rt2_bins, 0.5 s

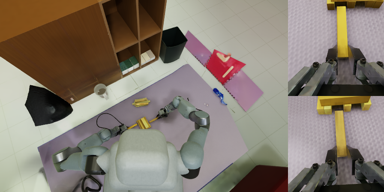R 363 -117 18, -31 56 -77, 88 48 0, 17. L 261 149 16, 31 -56 -77, -87 -49 0, 17. Camera 30 -10 1505, 35 1 -94, 2 -100 -1

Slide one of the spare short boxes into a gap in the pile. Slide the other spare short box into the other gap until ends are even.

0 123 138 128 129 128 128 175 133 118 128 128 128 127 180
